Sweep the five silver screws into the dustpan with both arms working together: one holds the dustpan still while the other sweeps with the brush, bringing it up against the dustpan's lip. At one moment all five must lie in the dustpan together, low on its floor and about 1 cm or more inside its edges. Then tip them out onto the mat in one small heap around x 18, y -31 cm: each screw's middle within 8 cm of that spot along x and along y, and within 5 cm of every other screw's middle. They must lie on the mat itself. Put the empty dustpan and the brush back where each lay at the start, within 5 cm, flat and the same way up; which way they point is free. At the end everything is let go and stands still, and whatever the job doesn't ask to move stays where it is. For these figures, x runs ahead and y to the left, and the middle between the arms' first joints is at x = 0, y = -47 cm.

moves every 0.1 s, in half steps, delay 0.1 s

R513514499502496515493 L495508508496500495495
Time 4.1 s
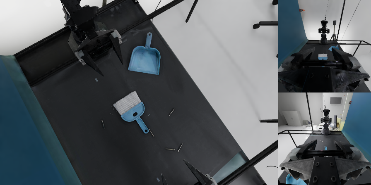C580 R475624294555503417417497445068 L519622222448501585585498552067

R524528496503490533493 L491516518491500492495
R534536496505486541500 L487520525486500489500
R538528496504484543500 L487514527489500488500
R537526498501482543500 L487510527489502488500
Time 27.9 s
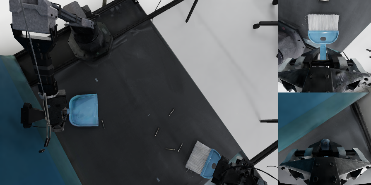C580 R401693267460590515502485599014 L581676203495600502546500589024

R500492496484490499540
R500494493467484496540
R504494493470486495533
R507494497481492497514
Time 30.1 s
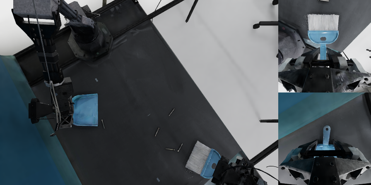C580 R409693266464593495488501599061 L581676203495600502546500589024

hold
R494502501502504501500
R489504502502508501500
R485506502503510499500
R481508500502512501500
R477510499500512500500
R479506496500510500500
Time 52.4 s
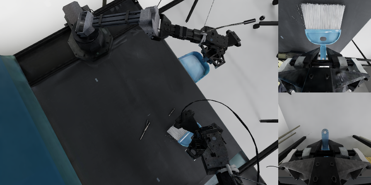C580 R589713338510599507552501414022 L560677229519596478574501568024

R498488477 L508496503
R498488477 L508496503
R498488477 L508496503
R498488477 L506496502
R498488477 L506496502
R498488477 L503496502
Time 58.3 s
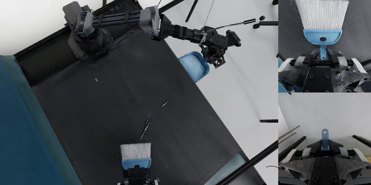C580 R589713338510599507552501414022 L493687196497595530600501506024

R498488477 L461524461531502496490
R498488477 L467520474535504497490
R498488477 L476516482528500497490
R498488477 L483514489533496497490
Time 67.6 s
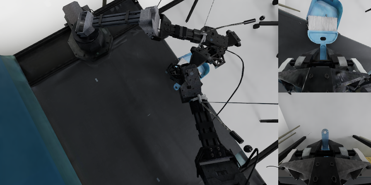C580 R589713338510599507552501414022 L544683300512599511579497439024

R498488477 L496508509
R498488477 L490514505
R498488477 L492516505
R498488477 L491514506
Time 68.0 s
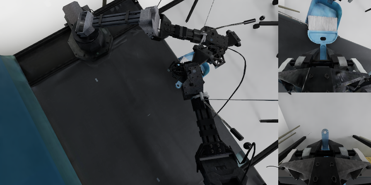C580 R589713338510599507552501414022 L546684301512599511579497439024

R498488477 L492514502
R498488477 L492476502
R498488477 L491438499
R498488477 L492442502
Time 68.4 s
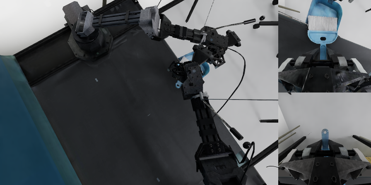C580 R589713338510599507552501414022 L546683301512599510579496439024

R498488477 L491462506
R496488476 L491474506
R498488477 L490478508
R498488477 L491478506
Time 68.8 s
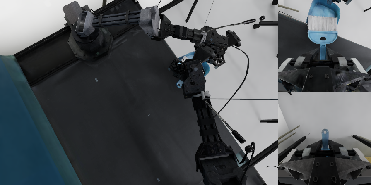C580 R589713338510599507552501414022 L546680301513599509579495439024

R498488477 L491480506
R498488477 L491482506
R498488477 L492484505
R498488477 L496490502
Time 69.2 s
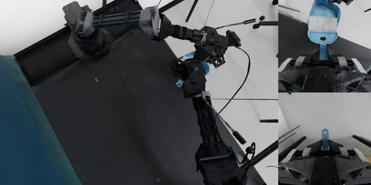C580 R589713338510599507552501414022 L545678301512599510579497439024

R498488477 L496494502
R498488477
R498488477
R498488477
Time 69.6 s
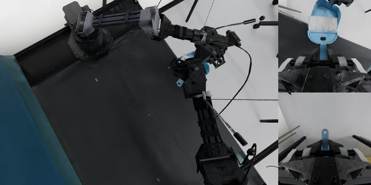C580 R589713338510599507552501414022 L545677302511599511580498440024

R498488477
R496488476
R498488477
R498488477
R498488477
R498488477
R498488477
R497488479
R498488477
R498488477 L510492473
R498488477 L518484445
R498488477 L526476426501500498490
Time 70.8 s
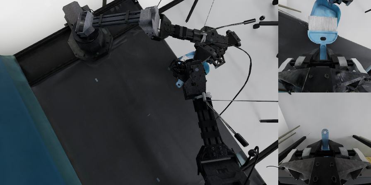C580 R589713338510599507552501414022 L545677299511599511580498440024

R498488477 L522484447
R498488477 L527496443502502497490
R497488479 L534504432503504495490
R498488477 L540504419503504495490
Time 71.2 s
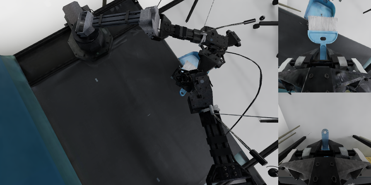C580 R589713338510599507552501414022 L547673290512598514581498441024

R498488477 L534504443
R498488477 L532510442500504496490
R498488477 L534516429503504495490
R497488479 L535514423503502495490
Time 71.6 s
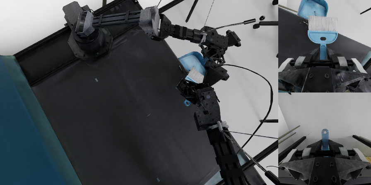C580 R589713338510599507552501414022 L552671279514597517581499441024

R498488477 L531512441
R498488477 L528516449500504496490
R498488477 L527520451
R498488477 L523520453499502497490
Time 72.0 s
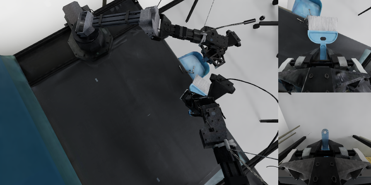C580 R589713338510599507552501414022 L555671270516596521581499441024

R498488477 L521522459
R498488477 L521522464498504496490
R498488477 L518522469498504496490
R498488477 L516520472
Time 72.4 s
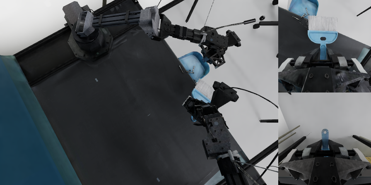C580 R589713338510599507552501414022 L558671265518596523580500441024

R498488477 L513520473
R498488477 L515520474
R498488477 L516522472
R498488477 L515522476495504497490
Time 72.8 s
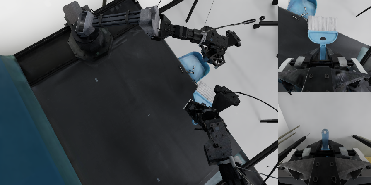C580 R589713338510599507552501414022 L558671262518595524581500441024

R498488477 L511522483
R498488477 L509522487
R498488477 L508522488
R498488477 L508522488494502501490
